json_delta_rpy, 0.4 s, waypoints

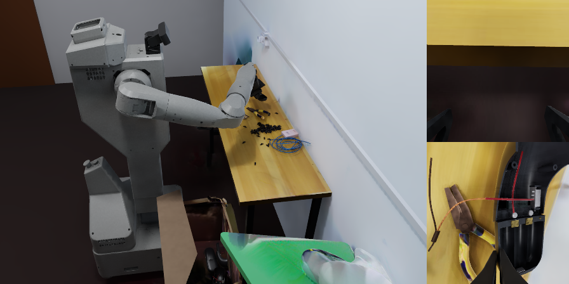R 652 259 96, 34 26 -90, 88 25 40, 4. L 366 252 -55, 78 1 -62, 2 -100 0, 89. Camera 133 -1592 1090, 12 82 -56, 99 -14 0

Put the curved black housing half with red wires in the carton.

{"right": {"position": {"x": -81.5, "y": -129.3, "z": -3.9}, "rotation": {"roll": -2.0, "pitch": 3.3, "yaw": 7.1}, "grip": 0.00}}
